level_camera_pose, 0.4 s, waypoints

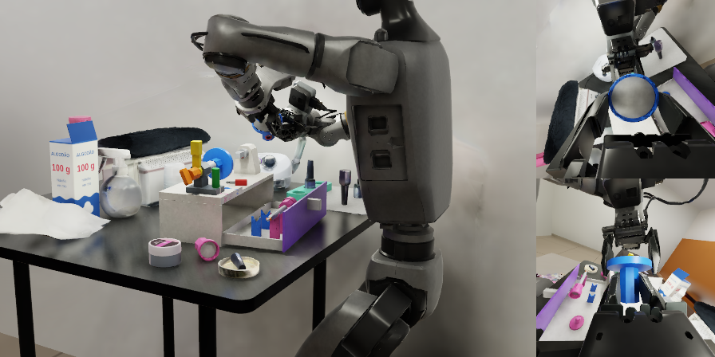R 1 154 1223, -52 -4 -86, -78 -39 49, 24. L -1 143 1212, 28 54 79, 65 49 -58, 60. Camera 340, 0 21 98, 100 -1 0
R500539556448496414422461549024 L500536553528554579565549442060

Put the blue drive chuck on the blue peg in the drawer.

R500539556449496414422461548043 L500536553528554579565549442019
